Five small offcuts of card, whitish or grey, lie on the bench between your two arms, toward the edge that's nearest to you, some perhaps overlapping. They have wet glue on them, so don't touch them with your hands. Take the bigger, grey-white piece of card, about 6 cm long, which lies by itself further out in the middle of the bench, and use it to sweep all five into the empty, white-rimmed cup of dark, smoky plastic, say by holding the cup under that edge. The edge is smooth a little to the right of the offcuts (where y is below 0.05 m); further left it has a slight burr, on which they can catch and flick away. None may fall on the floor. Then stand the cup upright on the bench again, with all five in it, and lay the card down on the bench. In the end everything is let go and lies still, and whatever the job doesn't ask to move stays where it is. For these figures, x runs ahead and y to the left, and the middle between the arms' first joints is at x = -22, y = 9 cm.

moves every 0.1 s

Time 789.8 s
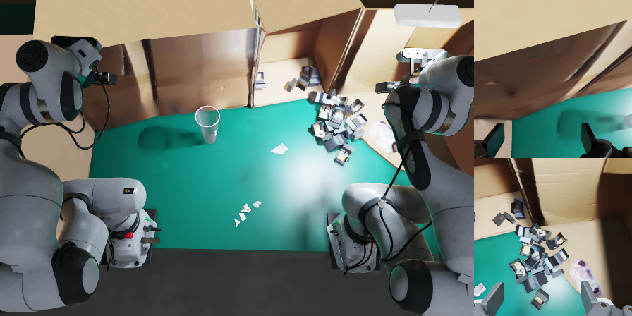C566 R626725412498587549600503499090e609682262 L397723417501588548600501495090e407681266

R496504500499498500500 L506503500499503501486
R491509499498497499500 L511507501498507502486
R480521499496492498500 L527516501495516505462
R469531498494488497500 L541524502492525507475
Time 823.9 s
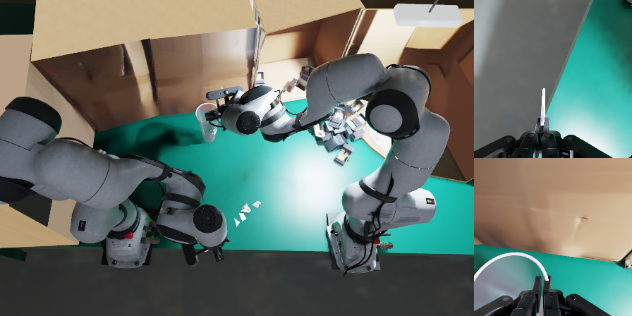C566 R486780428471575559594511532007e598667365 L487793303500600500464500593003e395655326

R502500498
R502501498
R502501498
R501501498
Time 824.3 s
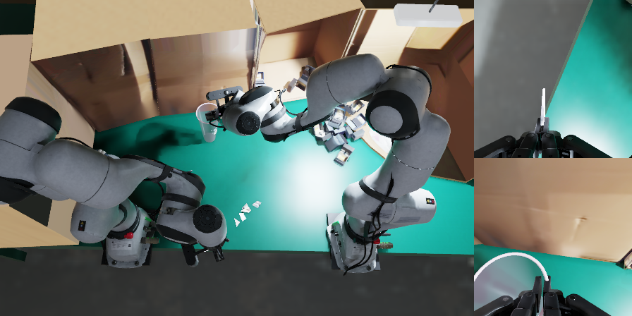C566 R486780428471575559594511533007e598667364 L487793303500600500464500593003e394655326

hold
hold
hold
hold
hold
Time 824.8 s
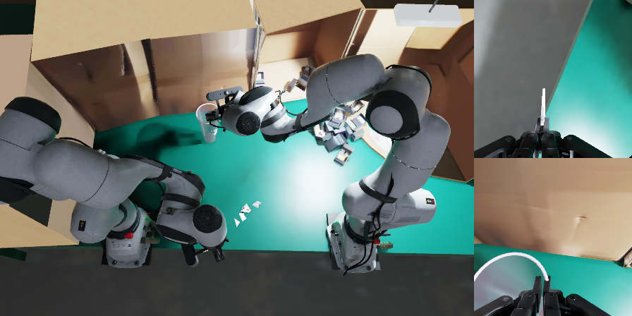C566 R486780428471575559594511532007e598666364 L487793303500600500464500593003e394655326

R500497500
R500493500
R501485499
R502478498
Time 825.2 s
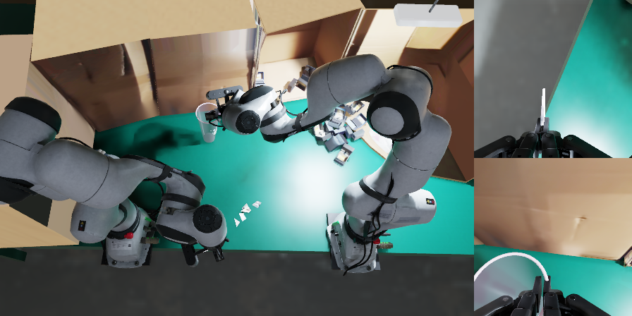C566 R486778427471576558594512531007e599665362 L487793303500600500464500593003e394655326

R507473490501501499493
R513471483502502499493
R523474468503505498493
R532477457504506498493
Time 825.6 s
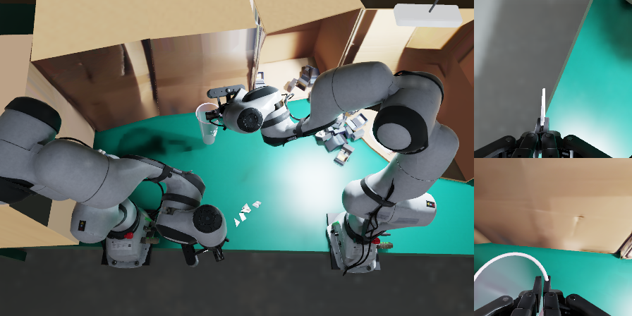C566 R488771420471578556595515529007e598661349 L487793303500600500464500593003e394655326

R543482445505509497493
R551483439507510497493
R555480437510512497493
R552473434511512499493 Le502500506
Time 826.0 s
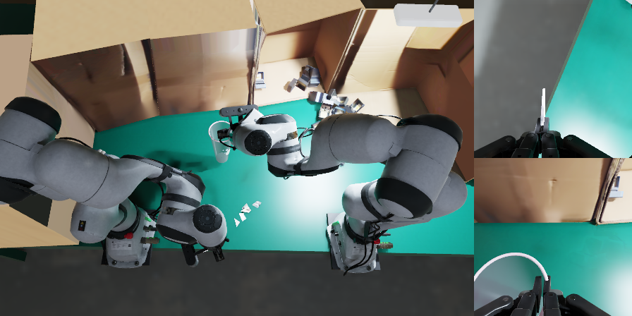C566 R502773401481580557598511518007e596657315 L487793303500600500464500593003e394655326

R545470433510510501493 Le502500506
R542474433507509501493
R541481431504508501493
R540485428502507501493 L501501502
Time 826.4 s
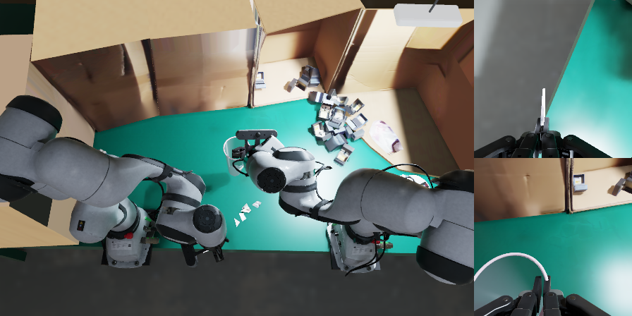C566 R515768381488576564599510507007e612663288 L487793303500600500464500593003e395655327

R536488424502506501493 L501501502
R532490421502504501493
R525491418
R519493415
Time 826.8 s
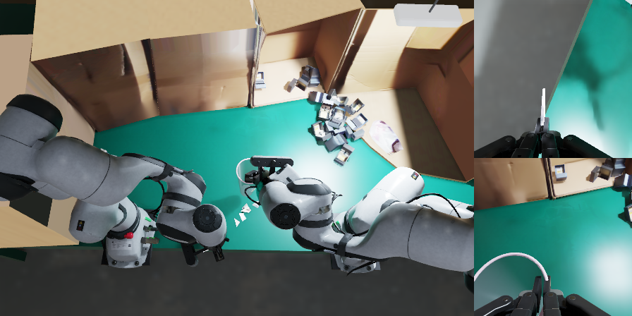C566 R526767359491576565599510501007e635670280 L487793303500600500464500593003e395655327

R514494415
R511496416
R509496415500497500493
R507496411500497499493
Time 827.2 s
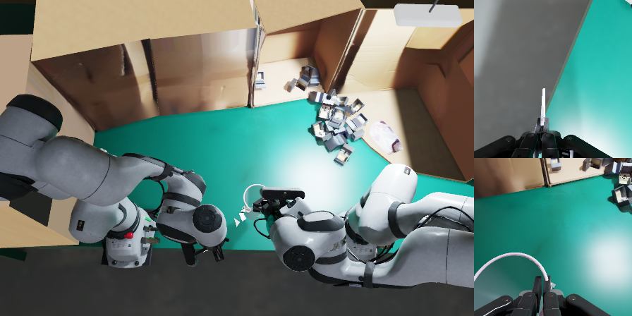C566 R531767336490574566599512502007e650676282 L487793303500600500464500593003e395655327

R507496407499496499493
R507496404499496499493
R508498405499496499493
R509500406499497499493
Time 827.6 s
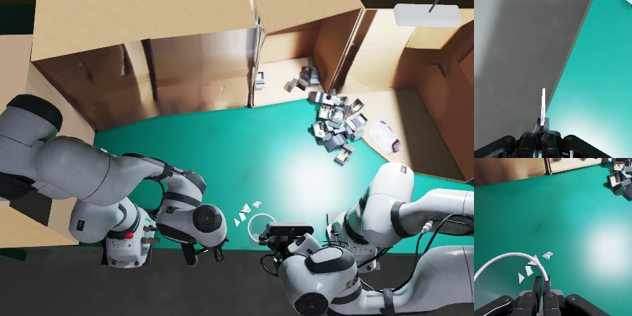C566 R534768312488574566599513504007e655679283 L487793303500600500464500593003e395655327

R509512416499498498493
R509523424499498497493
R508540440499499496493
R506553452498501496493
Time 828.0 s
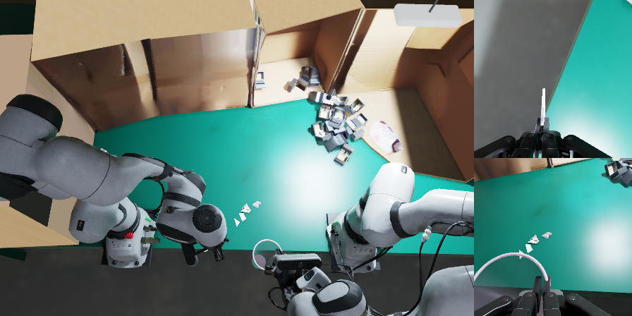C566 R537776295485571569599515506007e654682279 L487793303500600500464500593003e395655327

R504567463498502495493 Le503500505
R502576467497501496493 Le503500505
R503581469499501496493 L502501504
R504581469500501496493e450515461 L504502508501499501498
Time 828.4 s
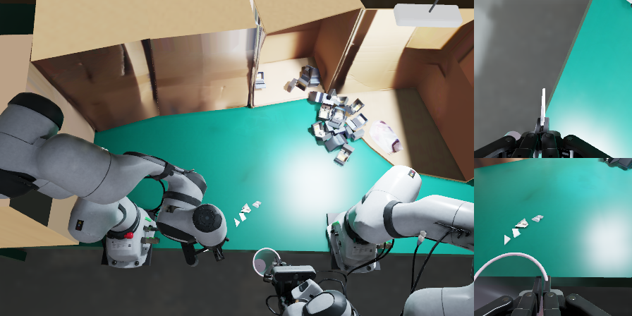C566 R539799294488568573599513504007e643685267 L487792304500600500464500593003e395655328

R504580469504501497493e457533456 L510504520502498501498
R502577469508500498493 L515506530503498502498
R497572472512499500493 L524509547505496503498
R492569475515497501493 L531511560507495504498
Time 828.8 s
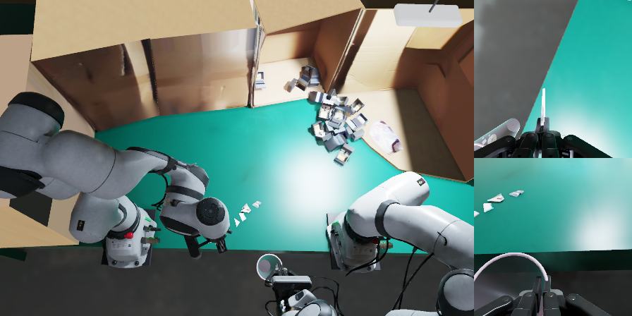C566 R544824293495562579600508500007e631697254 L490794312500600503462497592003e398655328

R489565479517496502493 L537514565507495505498
R489562481519496502493 L539516566507496505498
R489552482517496502493e499586478 L538519563507497506498
R488544482514496502493e500575486 L537522562507497506498
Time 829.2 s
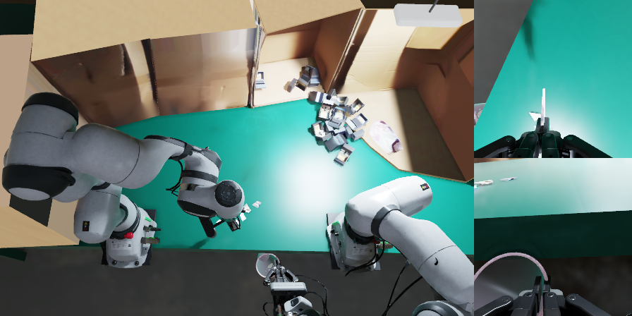C566 R544843298495544589600508502007e627721244 L498797331496599511456489589003e410654328

R488529483510496502493 L537524561507497506498
R489518485506496502493 L537525562506497505498
R491506486502496502493 L533523555506497504498
R493499483498497502493 L530521548505497504498
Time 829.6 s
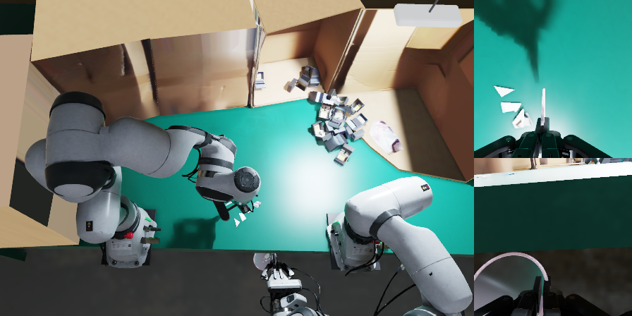C566 R543850306494533594600508504007e626737243 L506803348492598517454481587003e424656330

R495494479496497502493 L523515535504498503498
R496493478494497501493 L518511525503498503498
R496493476494496501493 L513506515
R496494474493496501493 L509503509
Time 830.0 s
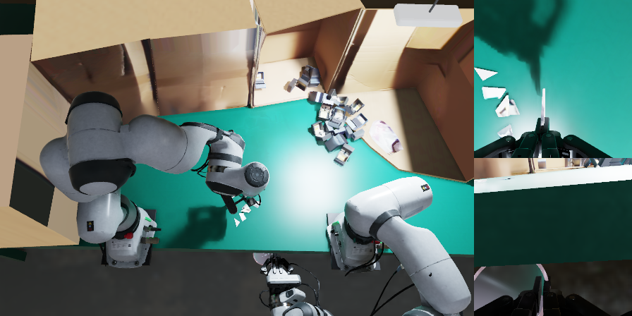C566 R542850311495531595600509502007e626738243 L510806355490598519453478586003e432658331

R496496469493495501493 L506501507
R496496465493495500493 L504500506
R496496463493495500493 L503500506
R496496462493495500493 L503500506
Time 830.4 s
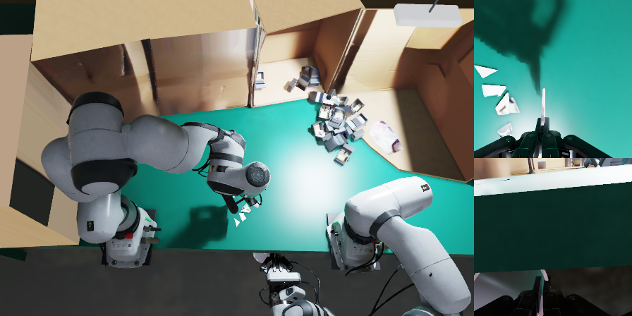C566 R542850312494532595600509503007e626738243 L510806355490598519453478585003e433658332

R496496462493495500493 L502500506
R498495464494496500493 L501500504
R500493471496497500493
R501493482
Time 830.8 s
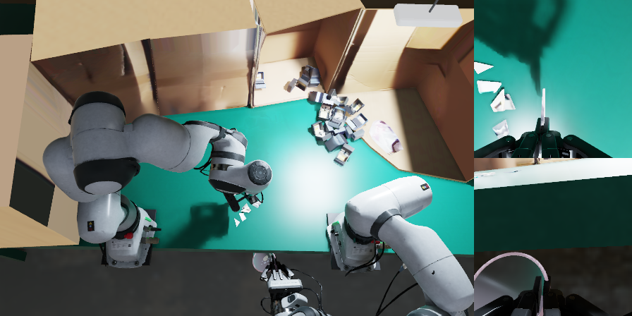C566 R542850303491538592599510506007e628735243 L511806357489597520452477585003e434659332

R501494495 L500500498
R499496504 L500500498
R498498508
R497499508
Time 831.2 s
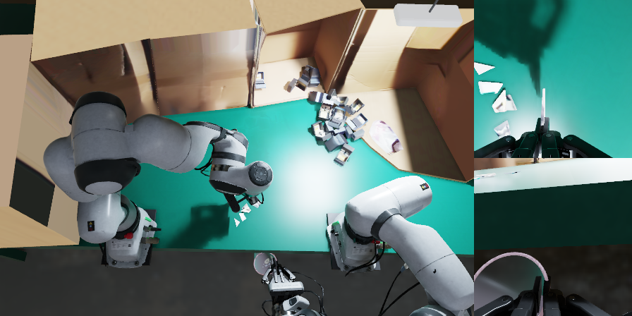C566 R542849302491538592599510506007e629733243 L511806356488597520453477585003e434659332

R497500506
R497501503
R497502502
R497503501
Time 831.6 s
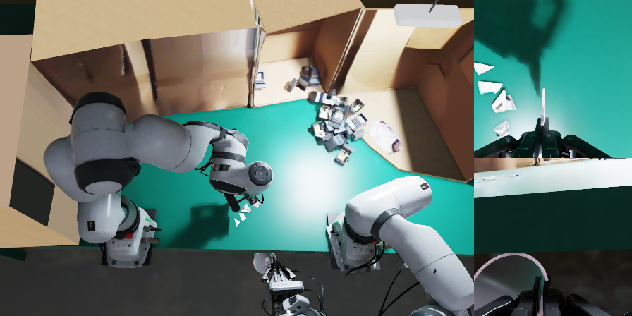C566 R542848303491537592599510506007e629733243 L511806356488597520453477585003e434659332

R497503501
R498503500
R498503499
R498503498
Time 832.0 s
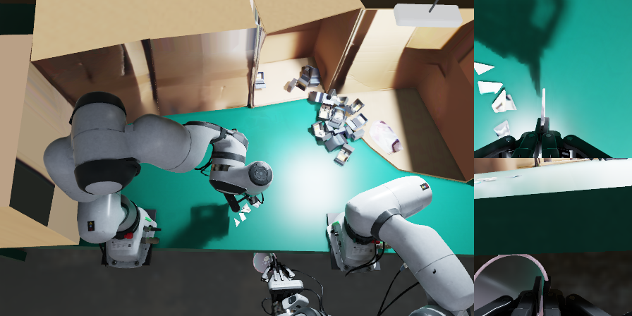C566 R542848303491537593599510506007e628733243 L511806356488597520453477585003e434659332

R499503498
R499502498
R500502499
hold
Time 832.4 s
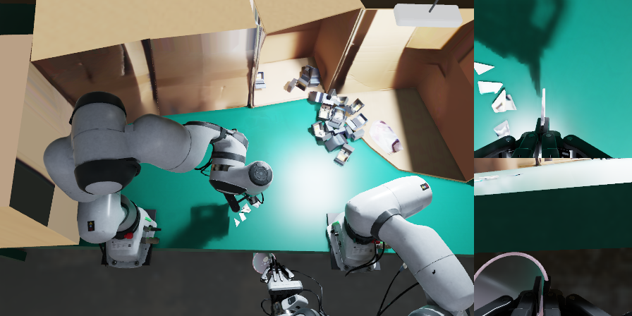C566 R541848303490537593599510507007e628734243 L511806356488597520453477585003e434659332

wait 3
L506501499500504499498
L513503498500508499498
L528506497500517499498
L541510496500524499498
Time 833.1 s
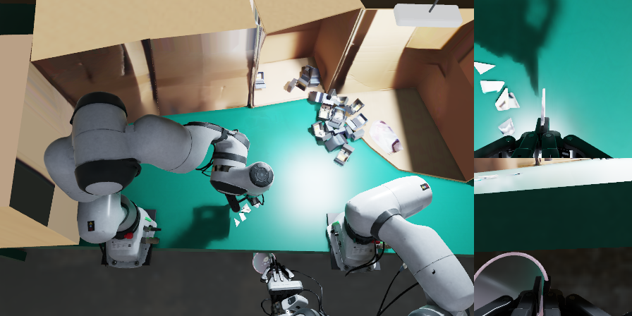C566 R541849303490537593599510506007e628734243 L514806356491597521460477589003e436659332

L547516496500527500498
L549522496500526500498
L540523497500521500498
L531522498500516500498
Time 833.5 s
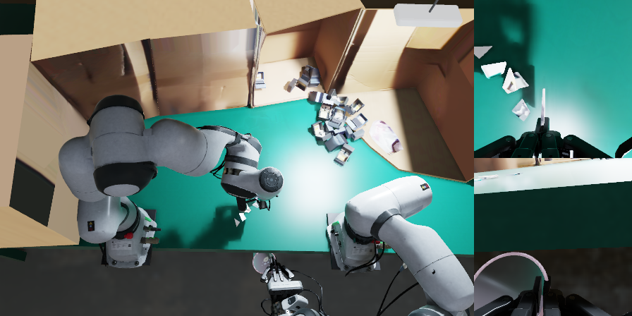C566 R541849303490537593599510506007e628734243 L525810354495597522481477596003e443663332

L520516500500510500498e521512509
L513509501500506500498e512507509
L509504502500504499498
L506501503
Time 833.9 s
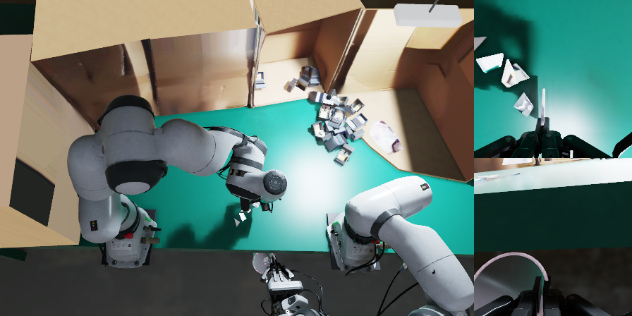C566 R541849303490537593599510506007e628734243 L528813354496597522487478597003e447665334

L504501503
L503501501
L503501500
L503501500
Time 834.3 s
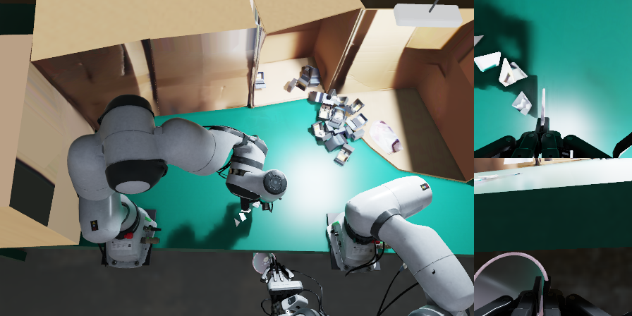C566 R541849303490537593599510506007e628734243 L529812355497597523488477597003e447665334

L502502500
L501502500
L501502500
hold
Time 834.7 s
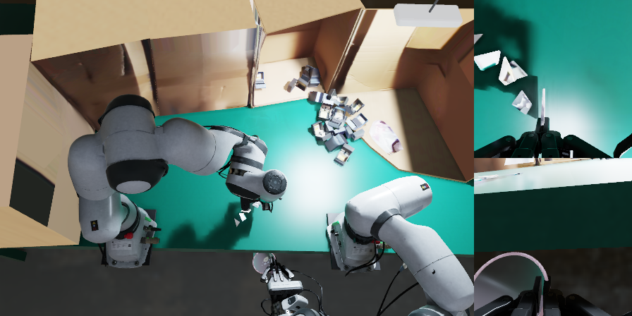C566 R541849303490537593599510506007e628734243 L529813355497597522489477597003e448665334

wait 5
L500501500
L502502499
L502504499
L502506499
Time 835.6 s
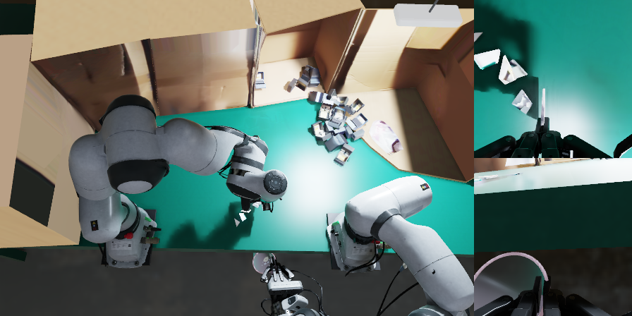C566 R541849303490537593599510506007e628734243 L530813355497597522489477597003e448666335

L502508499
L501508499e506504509
L501508500e505504510
L501508500
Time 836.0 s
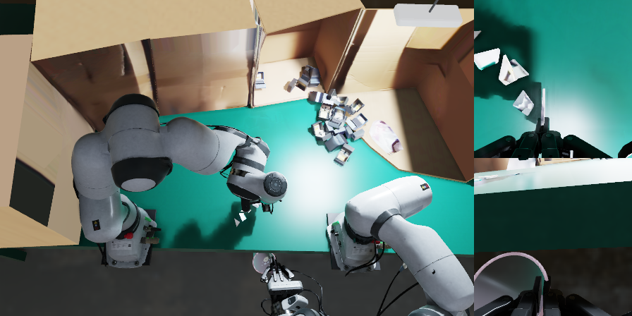C566 R541849303490537593599510506007e628734243 L530815354497597523490477597003e450667336

L501507501
L501507500
L501507499
L501507499
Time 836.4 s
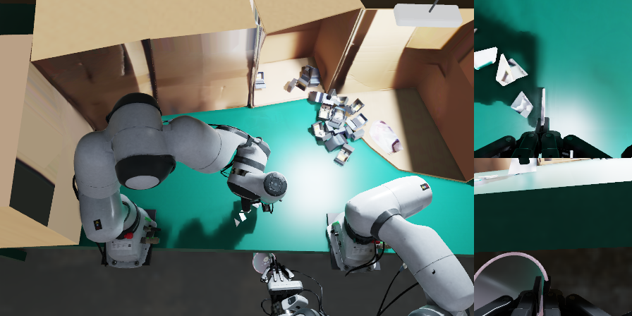C566 R541849303490537593599510506007e628734243 L530817355497597522490477597003e451668338

L500507499e504504509
L500500500500500500498
hold
hold
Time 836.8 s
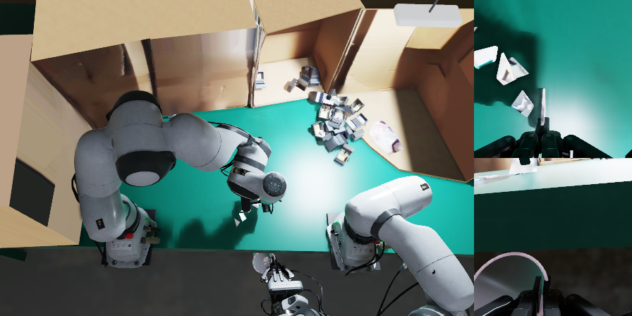C566 R541849303490537593599510506007e628734243 L530817354498598522490478597003e451668339

hold
hold
L499501498
L498501497501499501498
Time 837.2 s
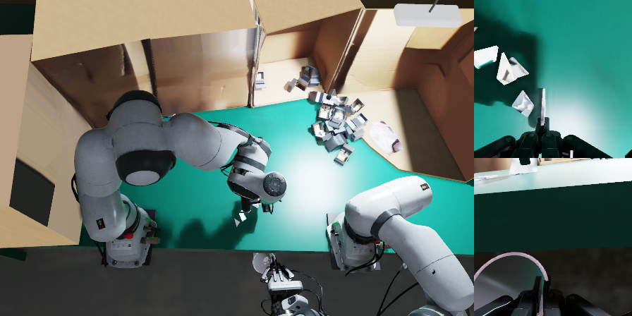C566 R541849303490537593599510506007e628734243 L530817354498598522490478597003e451668340

L498501495
L498501492501498501498
L497502490
L497501488
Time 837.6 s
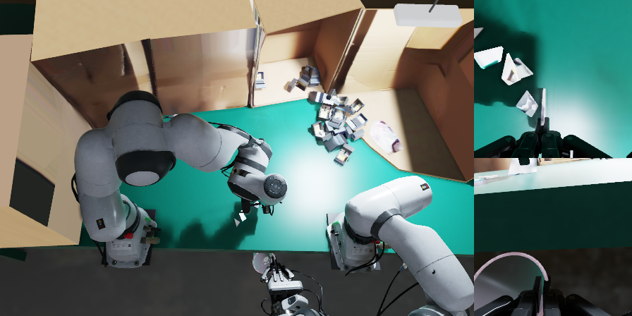C566 R541849303490537593599510506007e628734243 L530817353498597522489478597003e451668339

L497502487
L497504485e502502501
L497505484e504502501
L497507483
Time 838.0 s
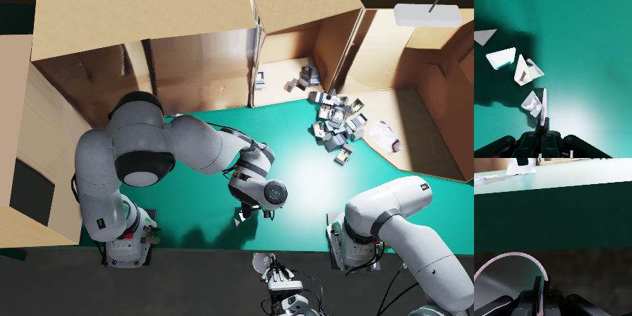C566 R541849303490537593599510506007e628734243 L531818349498597523490477597003e451668339

L498506484
L498506484
L498506482
L498505481
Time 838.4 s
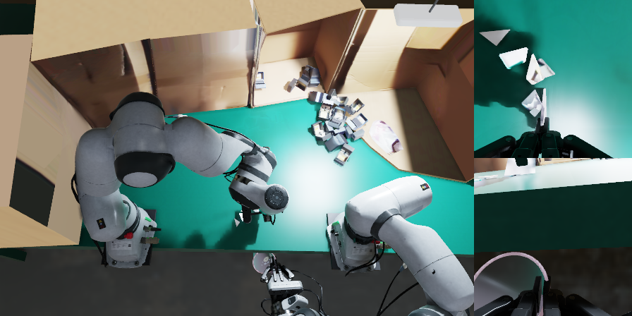C566 R541849303490537593599510506007e628734243 L531818345498597523489477597003e451668339

L498505480
L498505480
L498505479
L498506479
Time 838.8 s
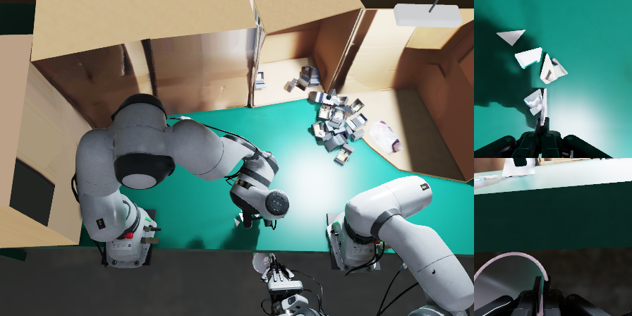C566 R541849303490537593599510506007e628734243 L532818341498597523489477597003e452668338

L498505479
L498505479
L498505479
L498505480
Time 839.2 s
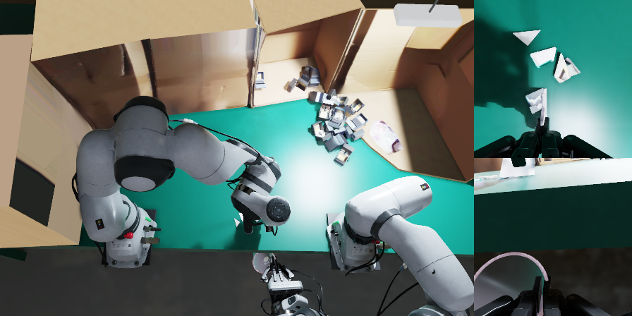C566 R541849303490537593599510506007e628734243 L532818336498597523490477597003e453668336

L498506481
L498506480
L497506480
L497504478
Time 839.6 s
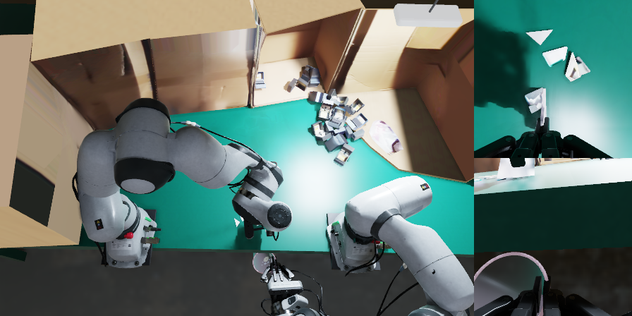C566 R541849303490537593599510506007e628734243 L533818333498597523490477597003e453669335

L497504478
L497504478
L497504479
L497504479
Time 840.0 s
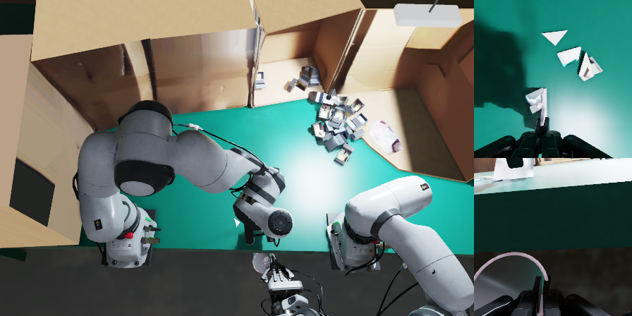C566 R541849303490537593599510506007e628734243 L533818328499597524490476597003e454669334

L497505479500498502498
L497506479500498502498
L497506478499498502498
L497506478499498502498
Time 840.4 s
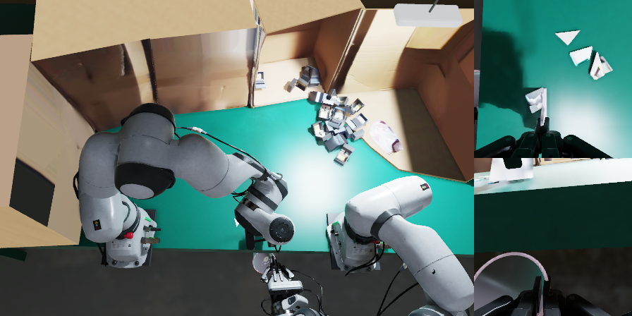C566 R541849303490537593599510506007e628734243 L534818324499597524490476597003e455670333

L497506478499498502498
L497505478499498502498
L496507481499498502498
L496508482499497502498
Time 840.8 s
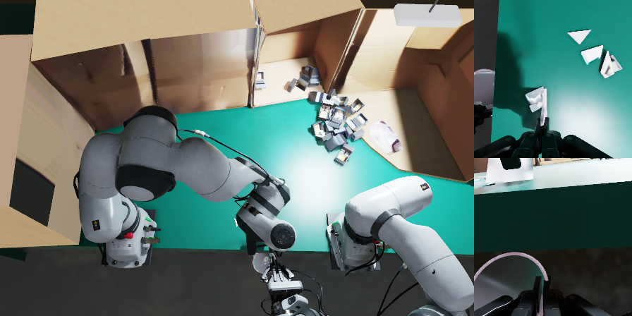C566 R541849303490537593599510506007e628734243 L535818320499597524490476597003e456670332

L495508484499497502498
L495509483499498502498
L495507484498498502498e506504500
L495507484498498502498e506504500
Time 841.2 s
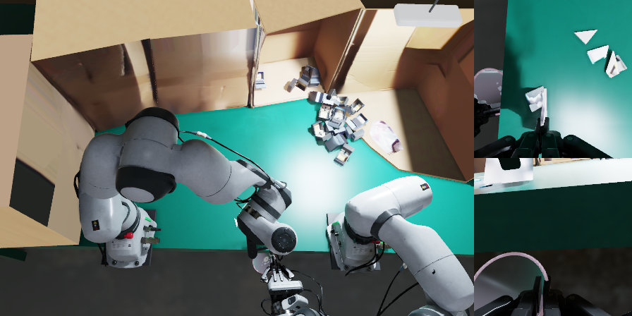C566 R541849303490537593599510506007e628734243 L535818317499597524490475596003e456671331

L495507484498498502498
L494507488498498502498
L494507492499498502498
L494506494
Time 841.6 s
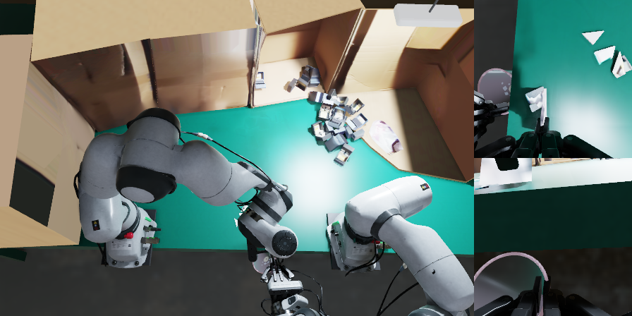C566 R541849303490537593599510506007e628734243 L535818315498597524490476596003e457671331

L494506494
L500500500500500500498
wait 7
L500501498
L500501497498500501498
L501502494
L501502491
L501502488
L500502487
L500502486
